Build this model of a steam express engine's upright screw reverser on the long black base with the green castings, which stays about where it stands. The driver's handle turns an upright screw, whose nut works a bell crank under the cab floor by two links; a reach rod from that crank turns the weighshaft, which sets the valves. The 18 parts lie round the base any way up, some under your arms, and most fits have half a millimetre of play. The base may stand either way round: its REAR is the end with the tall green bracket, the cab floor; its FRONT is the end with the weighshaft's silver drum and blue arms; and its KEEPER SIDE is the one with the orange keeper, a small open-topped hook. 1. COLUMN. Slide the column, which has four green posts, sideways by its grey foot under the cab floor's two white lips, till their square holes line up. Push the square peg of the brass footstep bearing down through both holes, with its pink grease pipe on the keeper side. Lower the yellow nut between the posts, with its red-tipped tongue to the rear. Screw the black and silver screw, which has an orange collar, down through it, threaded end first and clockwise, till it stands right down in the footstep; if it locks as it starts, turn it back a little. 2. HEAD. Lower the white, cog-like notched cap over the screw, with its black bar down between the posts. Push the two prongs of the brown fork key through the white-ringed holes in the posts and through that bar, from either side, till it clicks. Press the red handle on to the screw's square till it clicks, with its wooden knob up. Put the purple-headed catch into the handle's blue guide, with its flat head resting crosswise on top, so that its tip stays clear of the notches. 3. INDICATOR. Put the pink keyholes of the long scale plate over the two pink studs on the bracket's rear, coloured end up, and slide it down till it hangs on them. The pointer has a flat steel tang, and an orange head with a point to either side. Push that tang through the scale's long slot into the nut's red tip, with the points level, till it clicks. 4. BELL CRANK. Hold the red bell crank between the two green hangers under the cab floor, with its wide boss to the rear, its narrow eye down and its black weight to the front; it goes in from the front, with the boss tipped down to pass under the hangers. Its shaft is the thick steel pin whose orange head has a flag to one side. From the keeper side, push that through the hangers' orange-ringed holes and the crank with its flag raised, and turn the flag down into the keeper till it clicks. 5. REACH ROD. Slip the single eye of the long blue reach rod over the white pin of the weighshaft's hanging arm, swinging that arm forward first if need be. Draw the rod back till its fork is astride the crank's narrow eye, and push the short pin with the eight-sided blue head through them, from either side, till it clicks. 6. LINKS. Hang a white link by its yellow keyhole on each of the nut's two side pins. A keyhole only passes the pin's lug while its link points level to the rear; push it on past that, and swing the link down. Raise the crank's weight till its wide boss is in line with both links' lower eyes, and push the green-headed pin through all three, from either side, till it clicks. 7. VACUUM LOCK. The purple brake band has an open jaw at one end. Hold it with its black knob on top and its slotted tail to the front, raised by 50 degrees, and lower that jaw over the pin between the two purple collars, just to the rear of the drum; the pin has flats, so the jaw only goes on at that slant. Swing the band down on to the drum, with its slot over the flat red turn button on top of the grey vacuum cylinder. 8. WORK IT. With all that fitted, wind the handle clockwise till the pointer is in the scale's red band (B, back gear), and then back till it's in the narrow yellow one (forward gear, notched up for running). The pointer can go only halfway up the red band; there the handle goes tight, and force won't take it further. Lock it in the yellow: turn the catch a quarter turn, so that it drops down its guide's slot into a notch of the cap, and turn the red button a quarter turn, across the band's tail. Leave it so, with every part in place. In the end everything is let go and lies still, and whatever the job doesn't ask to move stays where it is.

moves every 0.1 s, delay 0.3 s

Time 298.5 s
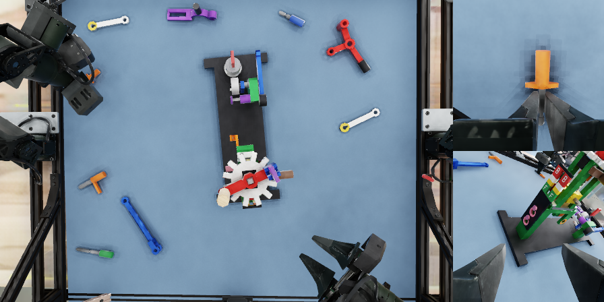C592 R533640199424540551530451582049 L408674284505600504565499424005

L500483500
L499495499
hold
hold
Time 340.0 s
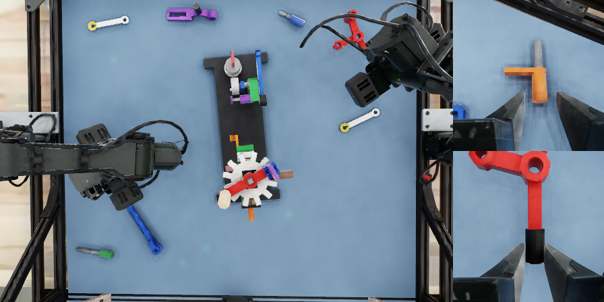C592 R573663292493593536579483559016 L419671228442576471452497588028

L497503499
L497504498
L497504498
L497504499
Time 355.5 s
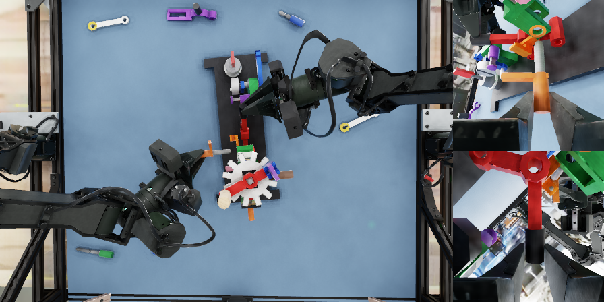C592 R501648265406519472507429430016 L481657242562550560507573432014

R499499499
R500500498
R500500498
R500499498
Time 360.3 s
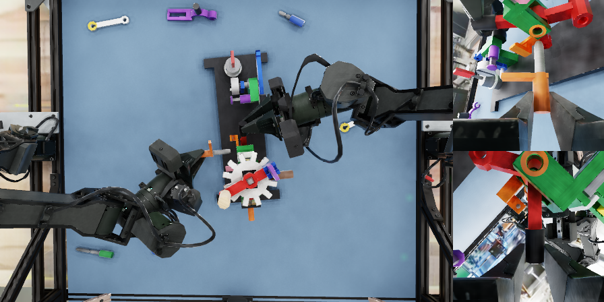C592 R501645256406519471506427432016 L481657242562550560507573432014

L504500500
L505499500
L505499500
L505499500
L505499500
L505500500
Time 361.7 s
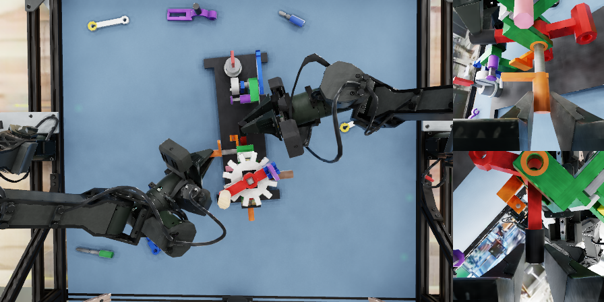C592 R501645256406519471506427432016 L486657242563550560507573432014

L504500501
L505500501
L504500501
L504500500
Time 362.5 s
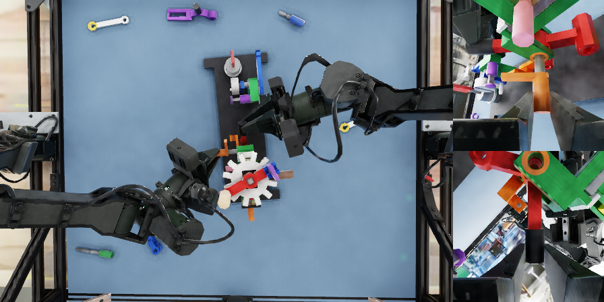C592 R501645256406519471506427432016 L490657242562550560507573432014

L504500501
L505500501
L504500501
L505500500
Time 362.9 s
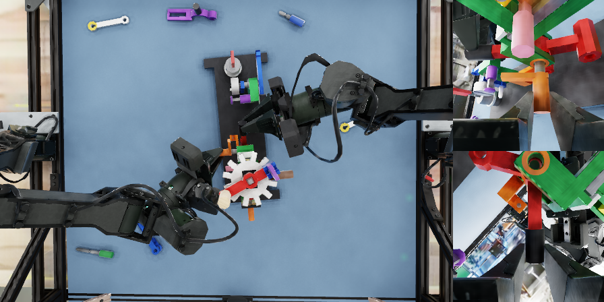C592 R501645256406519471506427432016 L491657243562550560507573432014

L505500500
L505499501
L504500501
L502500500
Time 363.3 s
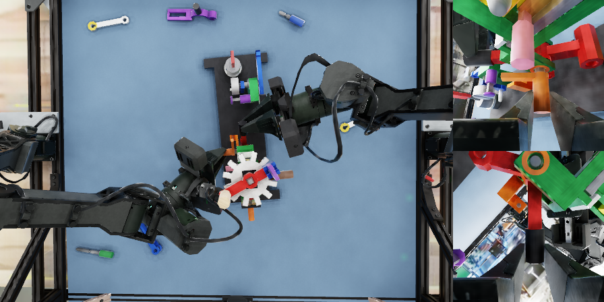C592 R501645256406519471506427432016 L493657243562550560507573432014

hold
hold
hold
L501500500495500500490
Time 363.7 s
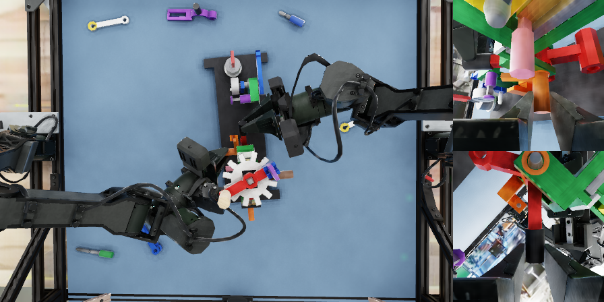C592 R501645256406519471506427432016 L494657243562550560507573432014

L500501500491499501490
L500501500486499501490
L501501499482499501490
L500501500481500500490
L500501499481500499490
L500501499481501498490
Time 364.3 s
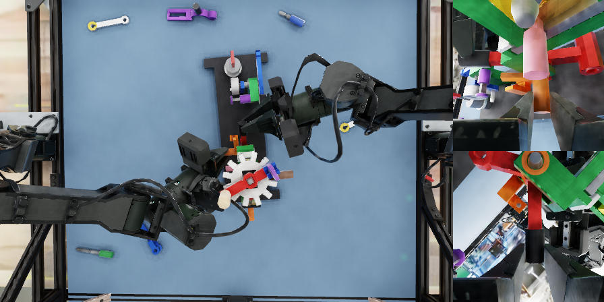C592 R501645256406519471506427432016 L494657243561558553507563423014

L501501499481501498490
L500501498481501499490
L500500498481500499490
L500501499481500498490
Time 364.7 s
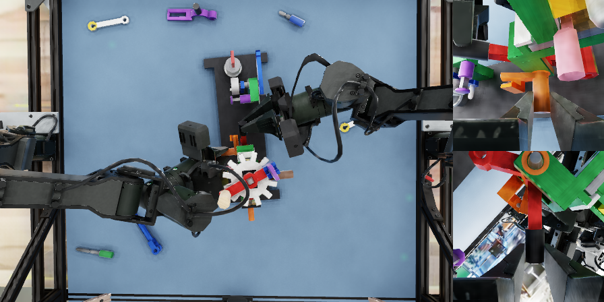C592 R501645256406519471506427432016 L494657243562568539508543410014

L501501499481501498490
L500501498481501498490
L500500499481501499490
L500500499484501499490
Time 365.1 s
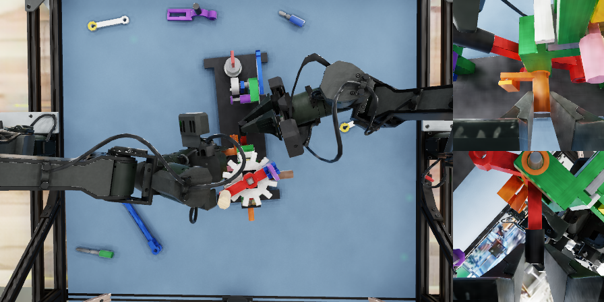C592 R501645256406519471506427432016 L494657243564574518509515402014

L500500499487501499490
L500500500500500500490
L500500500500500500490
hold
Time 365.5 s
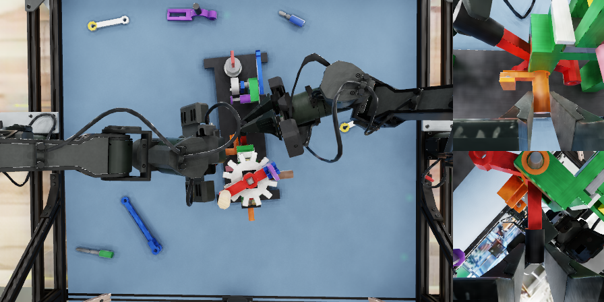C592 R501645256406519471506427432016 L494657242566575499509492401014

hold
hold
hold
hold
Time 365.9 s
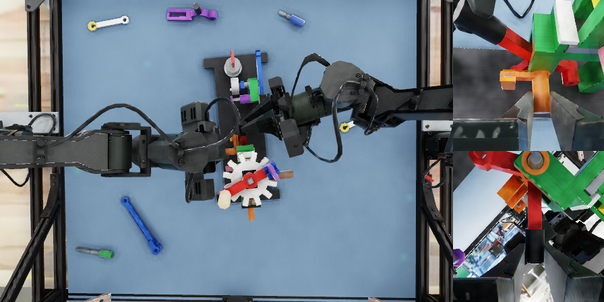C592 R501645256406519471506427432016 L494657242566575497509489401014

L500500500500500500514
L500500500500500500512
L500500500500500500510
hold
hold
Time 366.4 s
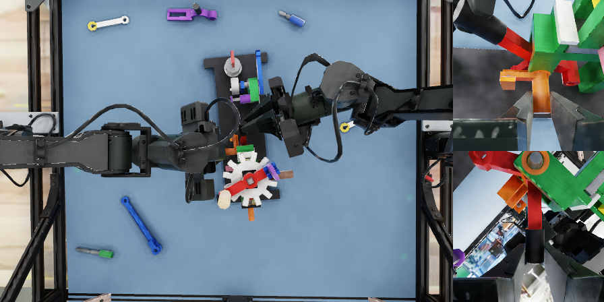C592 R501645256406519471506427432016 L494657242566575498509489401015

hold
L496495500
L493492500
L491489500
L491489501
L490482500
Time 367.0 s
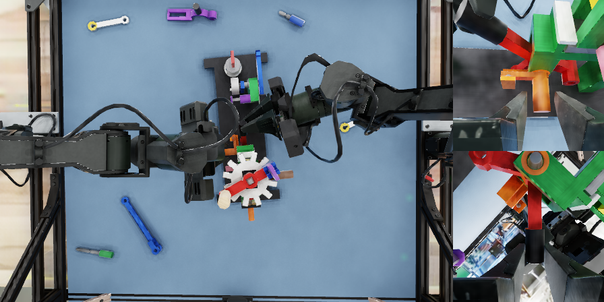C592 R501645256406519471506427432016 L493656242566575498509489401025

L490477500
L490474500
L490475501
L494484500
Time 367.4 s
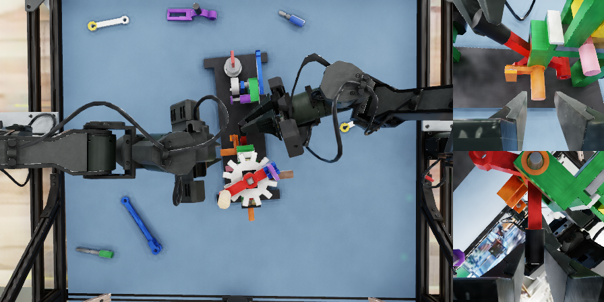C592 R501645256406519471506427432016 L490650242566575498509489401025

L499494500
L500499500
hold
R500504502500500500514
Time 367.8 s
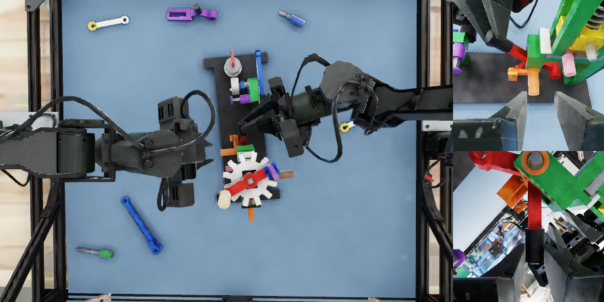C592 R501645256406519471506427432016 L487642242566575497509489401025

R499507505500500500506
R500509507
R500505505
R502505504
R503506504
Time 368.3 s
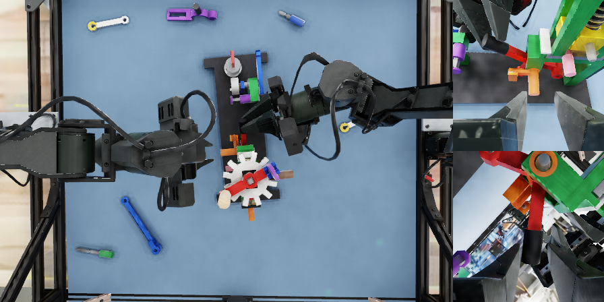C592 R501646257406519471506427432024 L487642242566575497509489401025

R504507504
R503506504
R504503502
R505501502
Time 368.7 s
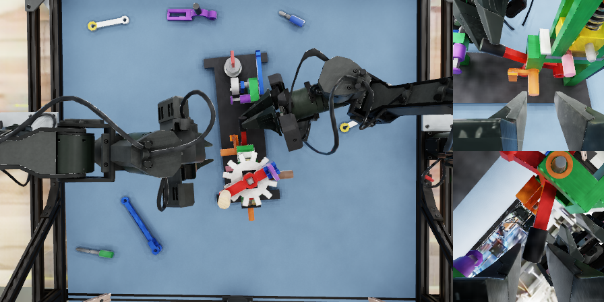C592 R501649259406519471506427432021 L487642242566575497509489401025

R506500502
R505500501
R504499501
R504500500
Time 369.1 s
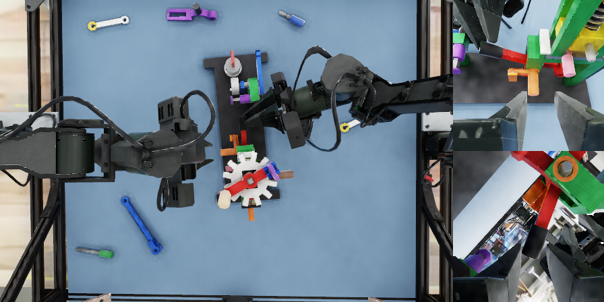C592 R503649260406519471506426433021 L487642242566575497509489401025

R504500501
R504500501
R504500501
R503501501
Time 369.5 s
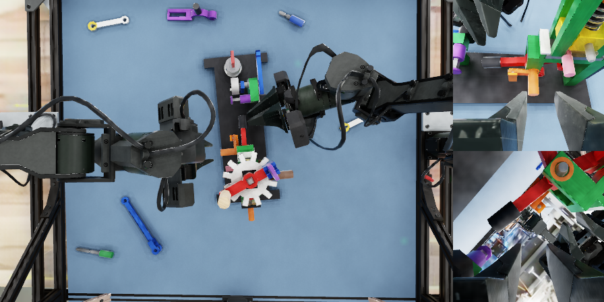C592 R504649260406519471506426433021 L487642242566575497509489401025

R503500501
R503500501
R503500501
R503500500
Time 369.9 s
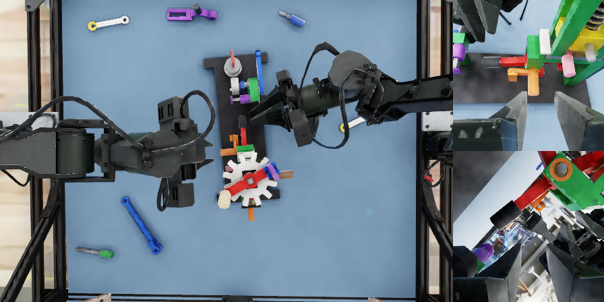C592 R505649261406518471506426433021 L487642242566575497509489401025

R503500500
R503501501
R503501501
R503500501
